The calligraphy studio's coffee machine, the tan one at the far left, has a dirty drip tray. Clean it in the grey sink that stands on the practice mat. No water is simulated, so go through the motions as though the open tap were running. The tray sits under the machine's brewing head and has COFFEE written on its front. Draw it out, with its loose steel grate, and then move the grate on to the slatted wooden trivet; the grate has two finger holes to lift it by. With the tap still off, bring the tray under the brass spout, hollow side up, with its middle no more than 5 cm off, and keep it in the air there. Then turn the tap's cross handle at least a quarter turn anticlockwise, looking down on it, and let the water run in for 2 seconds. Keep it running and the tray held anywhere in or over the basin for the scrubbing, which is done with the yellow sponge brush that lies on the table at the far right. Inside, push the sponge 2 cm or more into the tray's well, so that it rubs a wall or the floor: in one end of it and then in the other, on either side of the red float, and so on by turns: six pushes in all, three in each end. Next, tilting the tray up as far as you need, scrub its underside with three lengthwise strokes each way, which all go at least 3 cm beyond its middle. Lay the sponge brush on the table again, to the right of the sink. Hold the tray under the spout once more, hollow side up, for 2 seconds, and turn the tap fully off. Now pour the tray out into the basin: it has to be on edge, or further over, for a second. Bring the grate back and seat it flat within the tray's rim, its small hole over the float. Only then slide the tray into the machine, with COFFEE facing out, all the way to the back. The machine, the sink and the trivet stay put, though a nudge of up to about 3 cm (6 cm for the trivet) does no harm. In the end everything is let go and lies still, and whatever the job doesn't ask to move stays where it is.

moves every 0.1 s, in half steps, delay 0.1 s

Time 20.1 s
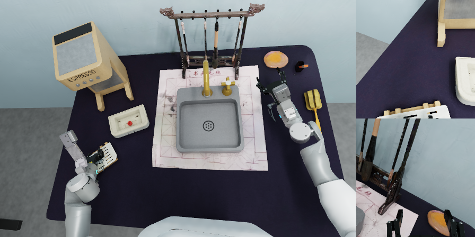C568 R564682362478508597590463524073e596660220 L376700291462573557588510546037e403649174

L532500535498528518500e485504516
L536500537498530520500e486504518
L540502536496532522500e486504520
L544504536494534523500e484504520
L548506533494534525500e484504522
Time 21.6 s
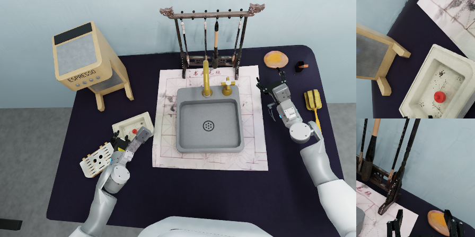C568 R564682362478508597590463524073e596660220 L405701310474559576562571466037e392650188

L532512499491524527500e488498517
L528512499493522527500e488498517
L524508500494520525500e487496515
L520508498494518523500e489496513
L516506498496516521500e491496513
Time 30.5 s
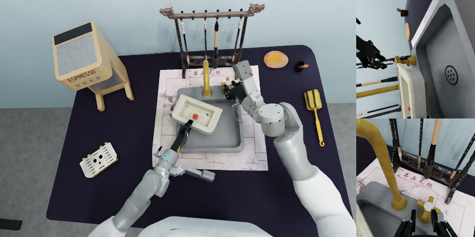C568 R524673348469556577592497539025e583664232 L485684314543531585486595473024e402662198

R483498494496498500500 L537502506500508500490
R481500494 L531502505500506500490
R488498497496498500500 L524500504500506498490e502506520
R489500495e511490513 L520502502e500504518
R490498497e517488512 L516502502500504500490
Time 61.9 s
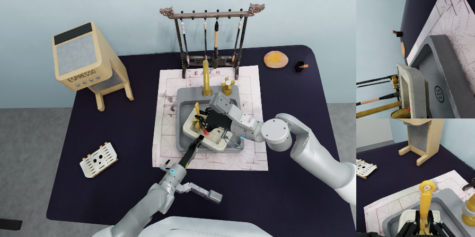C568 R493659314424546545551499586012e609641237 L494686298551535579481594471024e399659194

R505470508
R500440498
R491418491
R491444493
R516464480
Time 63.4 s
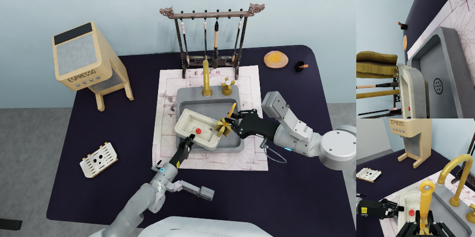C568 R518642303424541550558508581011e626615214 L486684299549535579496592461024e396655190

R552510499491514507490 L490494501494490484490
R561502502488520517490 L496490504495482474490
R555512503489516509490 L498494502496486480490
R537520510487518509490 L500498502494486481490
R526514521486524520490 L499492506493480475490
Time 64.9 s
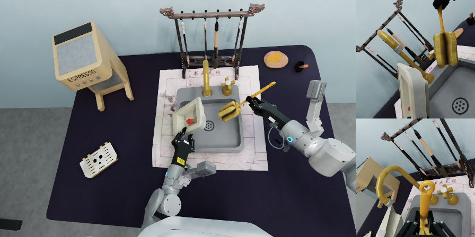C568 R536651323447530579574562526012e626619211 L482676305522523595574560468024e425659173

R473496509495506511490 L506494501496486480490
R474492503499502506490 L504498498499496494490e489506511
R478492498 L504502498e470508517
R481494496 L506500499
R483496496 L506500499
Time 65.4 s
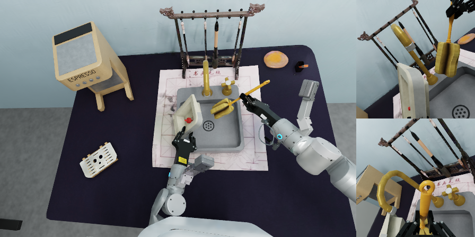C568 R532650325449529581572567521012e623628214 L482675305517522596582550474024e429660173

R484496498 L504502498
R482494498 Le483504510
R484494498 Le479506512
R490496497
R494498499
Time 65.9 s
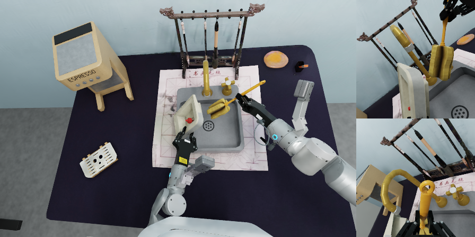C568 R529649325449529581572567521012e621631215 L483675305517522596582550473024e427660174

R496498498
R498498498
R498500498
hold
hold
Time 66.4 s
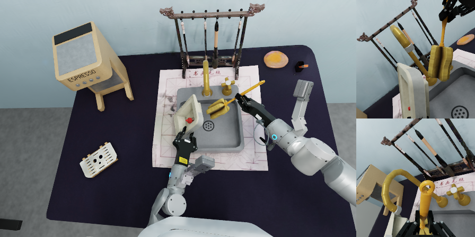C568 R528649325449529581572567521012e621632216 L483675305517522596582550473024e427660175

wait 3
R482490502
R464482504
R464478502
R476482500
R480508498
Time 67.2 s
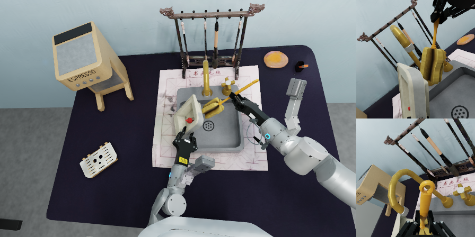C568 R523647325449530581571567520012e618636219 L483675305517522596582550473024e427661175

R474528497
R465550493
R459560490
R455566489
R469544493
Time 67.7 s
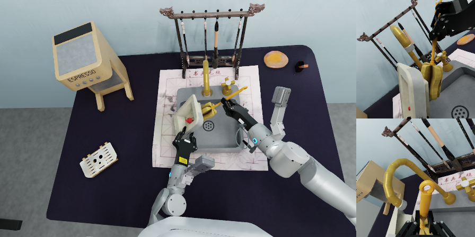C568 R516656324450529581572566521012e613643220 L483675305517522596582550474024e427661175

R469544493
R465550493
R455566489
R469544491
R473534493
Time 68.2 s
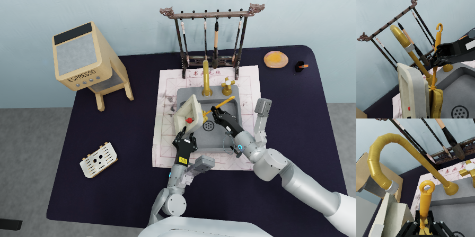C568 R508669322449529581572567521012e607650220 L483675305517522596582550474024e427661175

R471532495
R490510497
R514478501
R545434509
R562406516
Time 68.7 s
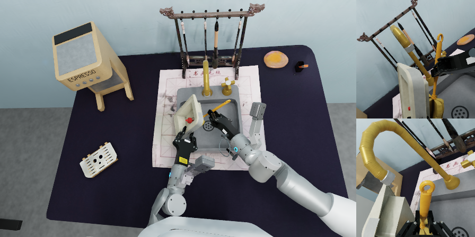C568 R507671321449531580571567520012e606651220 L483675305517522596582550474024e427661175

R568388519
R566388517e544446494
R552412513e530458495
R537436510
R506486503
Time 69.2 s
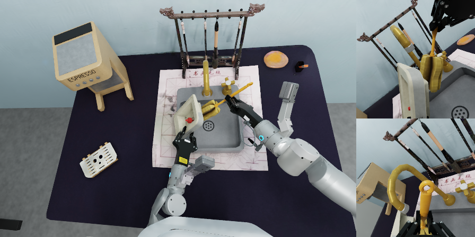C568 R521649324449530581571567520010e615641219 L483675305517522596582550474024e427661175

R486518499
R467548493
R459560490
R455564489
R469544491
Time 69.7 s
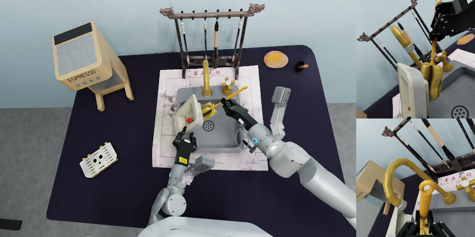C568 R516656324450529581572566521011e613644219 L483675305517522596582550474024e427661175

R469544493
R463552494
R455564489
R469542491
R473534493
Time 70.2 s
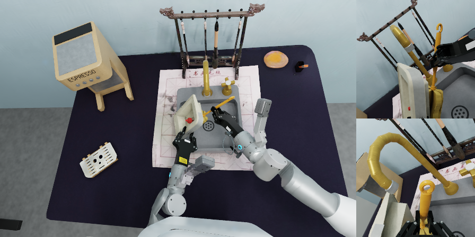C568 R508669322450529581572566521011e606651219 L483675305517522596582550473024e427661175

R471532495
R492510497
R514478501
R543434510
R560406516
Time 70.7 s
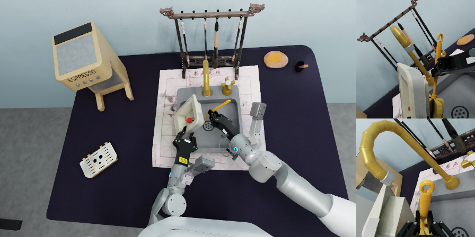C568 R507671321449531580571567520011e606652219 L483675305517522596582550474024e427661175

R568388519
R568388517
R552412513e532460495
R537436510e518474496
R506486503
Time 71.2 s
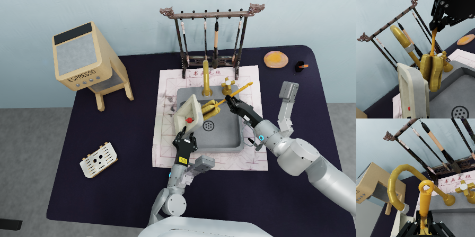C568 R521649324449530581571567520010e615641219 L483675305517522596582550474024e427661175

R488520499
R467548493
R459560490
R455566489
R469544491
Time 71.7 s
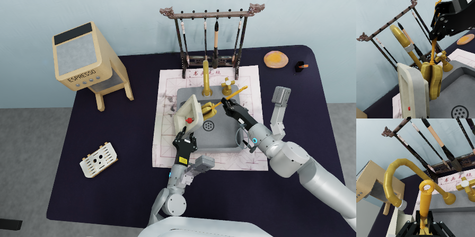C568 R516656324450529581572566521011e612646218 L483675305517522596582550473024e427661175

R469544493
R463550494
R455566489
R469544491
R473534493
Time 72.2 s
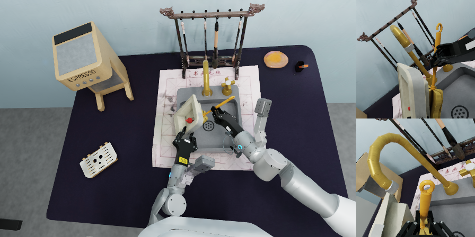C568 R508669322450529581572567521011e606652218 L483675305517522596582550473024e427661175

R471532495
R490508497
R514478501
R545434509
R562406516
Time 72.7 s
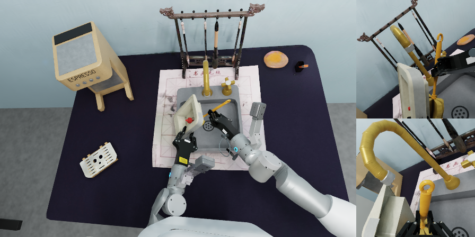C568 R507671321449531580571567520011e605653218 L483675305517522596582550474024e427661175

R568388519
R566390517
R552412513
R537436510
R519468506e506492497
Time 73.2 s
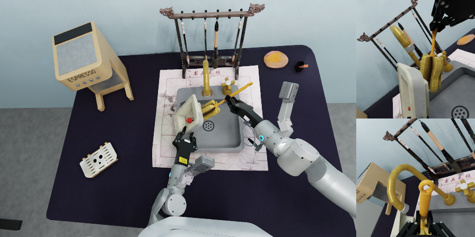C568 R521649324449530581571567520010e615642218 L483675305517522596582550474024e427661175

R508486503e498502498
hold
hold
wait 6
R526504515498500498491
R551508529
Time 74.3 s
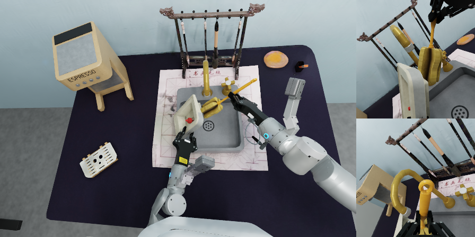C568 R523646325449530581571567521010e616640217 L483675305517522596582550473024e427661175

R572510539500500496491
R549510523
R550518515501498486491
R557526508500492476490 Le489504507
R563524512500494476490 Le489504509
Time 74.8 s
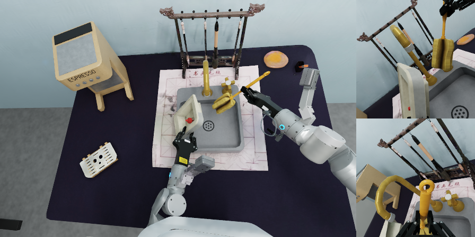C568 R535649330448533579575562523011e620633215 L483675305517522596582550473024e426661175

R563522510499492474490 L504500496501508514490
R567528507499490468490 L509506491504514524490
R553518509500494478490 L507502493504512518490
R551518507502494478490 L509504493502512520490
R561526506501490470490 L509504491505516526490
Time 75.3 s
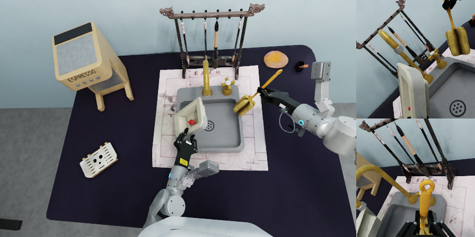C568 R548655332451544575585545529012e625623214 L484677303522523595573561468024e420661178

R551522505500492478490 L507502493504512518490
R551520505500492478490 L507504491504512518490
R561528504499490470490 L511504489504516524490
R551520505498494478490 L507502493504512520490
R549520505498494480490 L508500495504512520490
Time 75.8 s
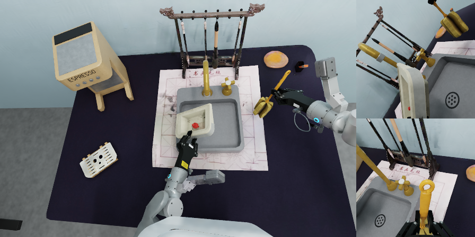C568 R561661333456555571590525537012e626618213 L487678301529526592555574462024e412660182

R561528504499490472490 L509504491504516524490
R549520505500494478490 L505502493504512518490
R549518505500492478490 L506502501506512518490
R559526504499488472490 L511504507506516523490
R551520505500494480490 L507504507506512518490
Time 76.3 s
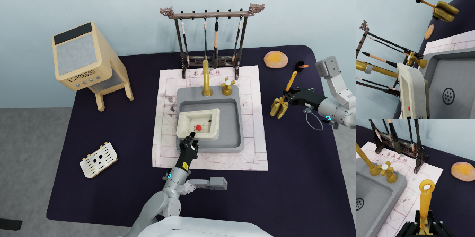C568 R573667334463564567589506544012e627616214 L489680300535528589536584459024e406660188

R549518503500494480490 L506504519508514517490
R561526502499490472490 L511508527508518523490
R549520503498494478490 L505502526508512517490
R547520503498494478490 L507502527510514517490
R557526504499488472490 L509508533510518523490
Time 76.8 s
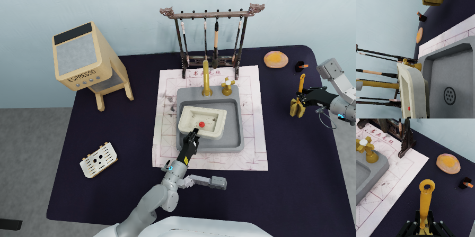C568 R586672334472571564585488551012e627615215 L491681304542530586517590460024e401661197

R545522504500492480490 L505504528508512517490
R516506502511464465490 L507502531508514517490
R502500500520430442490 L512508535510520523490
R504500498525418431490 L509508545513522529490
R506502497525420429490 L511508545513522529490
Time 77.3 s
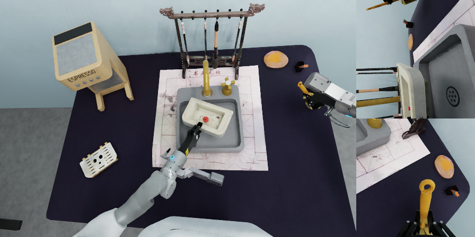C568 R591675335476574563550453573011e627614216 L495684311549533581493594466024e398662208

R506504497523420429490 L503500532510512515490
R504500498523420431490 L498496516504502504490
R508500499525420431490 L498498504
R506502499525420431490
R506500499525420431490
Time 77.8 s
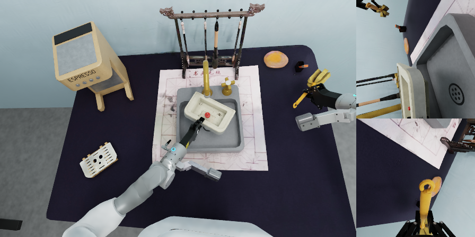C568 R592675335476574563455434560011e627612216 L496685316552534578482594472024e397662216

R504500500525420431490 L498498502
R519522486513448450490
R533546472501478470490
R539554466496490478490
R539556464494490479490
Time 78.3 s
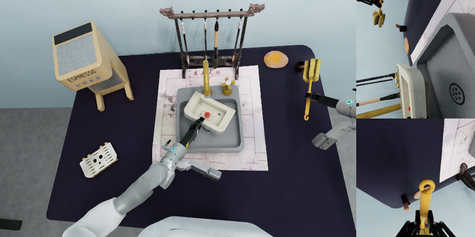C568 R596680332480576562410461519012e627611216 L496685316552534578482594472024e397661216

R541556464496488478490
R537554464496488480490
R541556464496490478490
R541558464496490476490
R539556464496490478490
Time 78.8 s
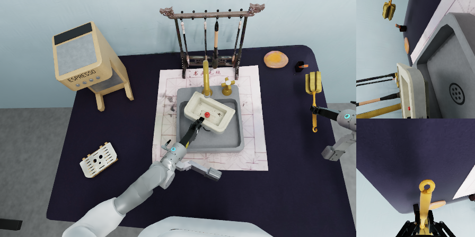C568 R605693325489580559403479510012e628609213 L496685316552534579482594472024e397661216

R539554466496490478490
R543556464496488478490
R537554464496490480490
R527554473497494486490
R516554484497498492490
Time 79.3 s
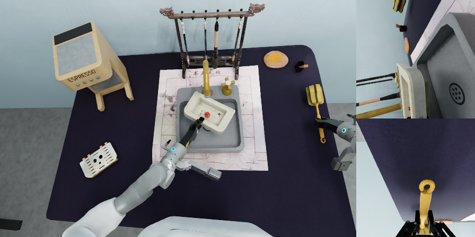C568 R613706318498582557400498500012e628610212 L496685316552534579482594472024e397661216

R505538491
R499524494
R502516498
R502514496498500500519
R502508498500500500519
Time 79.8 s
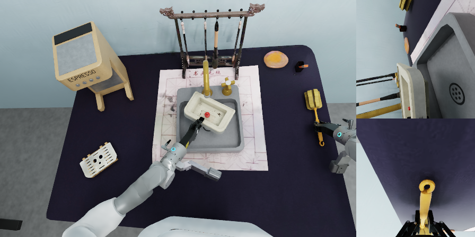C568 R614712316500583556400500500013e627613213 L496685316552534579482594472024e397661216

R502504498500500500516
R502504496
R502504496
R504504496
R504502498
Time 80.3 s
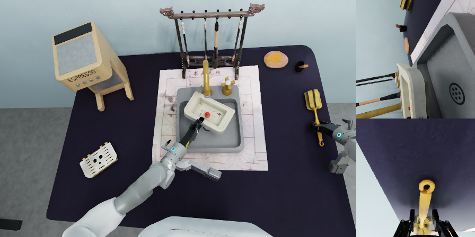C568 R614713316499583556400500499030e627613213 L496685316552534579482594472024e397661216

R502488498
R500478498
R502472502
R505474506
R504476504
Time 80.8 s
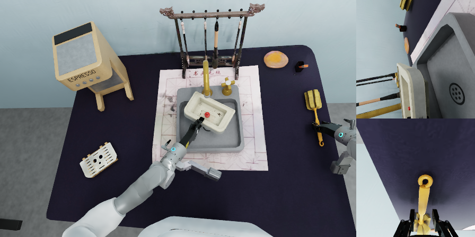C568 R614710316499583556400499499030e628611212 L496685316552534579482594472024e397661216

R504478504
R504480504
R502480504
R502482504
R502488504
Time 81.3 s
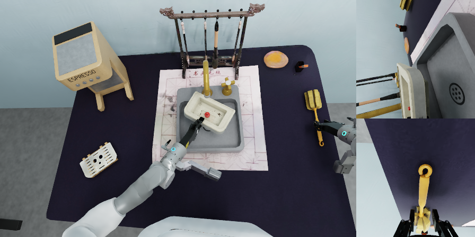C568 R614706316499583556400499499030e628609212 L496685316552534579482594472024e397661216

R504494504
R502496504
R502496504
R502496504
R502496502
hold
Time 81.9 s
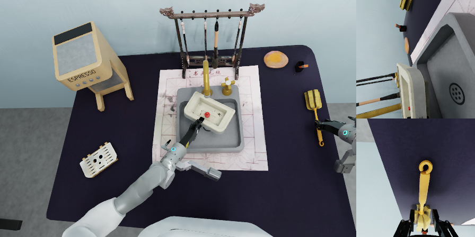C568 R614705316499583556400500499030e628608211 L496685316552534579482594472024e397661216

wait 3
R479472512511502511500
R460446524522504522500
R452436525525504526500
R454438523525504526500
R473464513509536547500
R492492499491566571500
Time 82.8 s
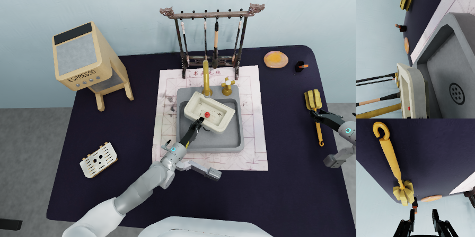C568 R605692322487570570403476506030e628603208 L496685316552534579482594472024e397661216

R502502498486576578500
R504502498486576576500
R504502498486576576500
R502502498486576576500
R502502498486576576500
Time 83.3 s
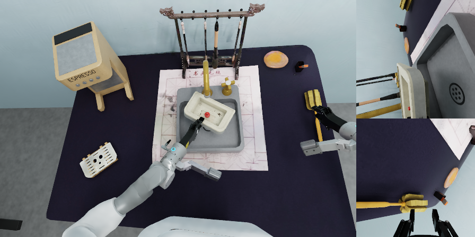C568 R604691322487569571465429562030e628602208 L496685316552534579482594472024e397661216

R502502500486576578500
R502502500486576578500
R504502500486578576500
R477492510489548551500
R450482519495520529500
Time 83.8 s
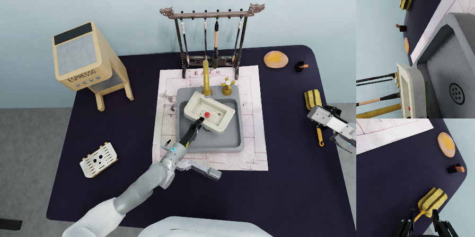C568 R604691322487569571557447562030e628603208 L496685316552534579482594472024e397661216

R431472529498510524500
R454482521499506514500
R456482521499506514500
R446480524496510519500
R431470529496510522500
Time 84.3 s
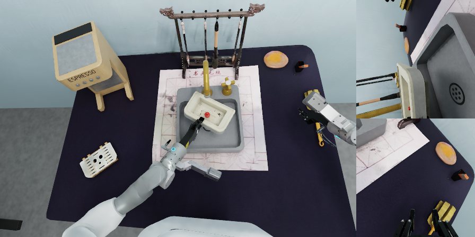C568 R592687327482569570572461557030e628607211 L496685316552534579482594472024e397661216

R454480521499506514500
R454480521499506514500
R446480524498510520500
R429470531498510524500
R456484519497506514500
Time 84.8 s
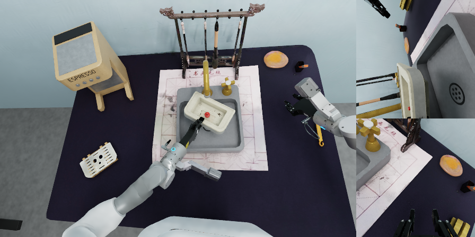C568 R578681333477567570582475552030e627614215 L496685316552534579482594472024e397661216

R454480521499504514495
R446480524498510518495
R433472529498510522500
R451482517497504514500
R452486521499504510500
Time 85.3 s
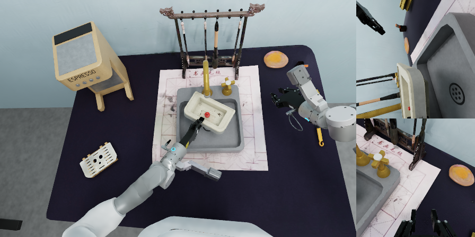C568 R565676338471565570588489546025e624621222 L496685316552534579482594472024e397661216

R444488526497508510500
R427484530497506514500
R448488521499502510500
R448496521499502506488
R442500526496502502488
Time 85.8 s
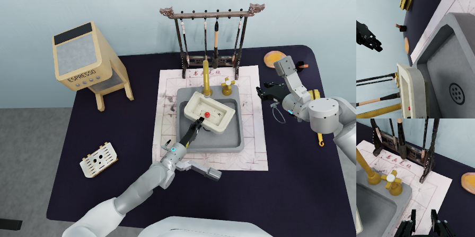C568 R553673343469564570591498542024e619630230 L496685316552534579482594472024e397661216

R426498526498500502492
R446498520e463534534
R453504515498498502486
R463504516498500500486
R465504514498500500494
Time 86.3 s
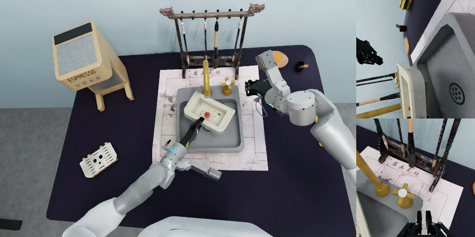C568 R541673349469564570591499542003e611637239 L496685316552534579482594472024e397661216

R467502509
R475504509
R479504506
R484506506
R484504504
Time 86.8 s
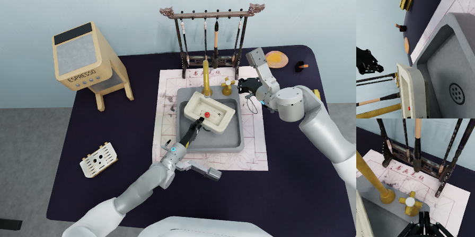C568 R535673351468565569591500542000e606640243 L496685316552534579482594472024e397661216

R484504506498500498500
R484504506
R488504503
R494504499
R498504498e503492506
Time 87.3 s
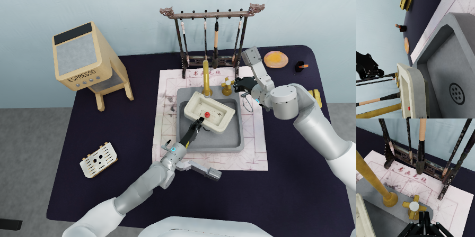C568 R532673353468565569591500542000e604640246 L496685316552534579482594472024e397661216

R498504498e504492504
R504504500
R504504500
R502504500
hold
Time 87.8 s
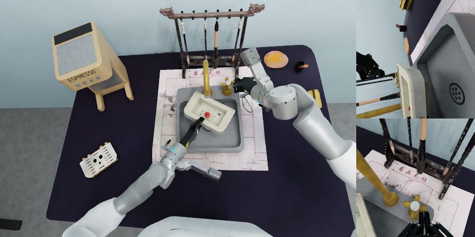C568 R531673352468565569591500542000e604640246 L496685316552534579482594472024e397661216

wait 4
R498512502
R496524504
R494538505
R490544503
R492546501
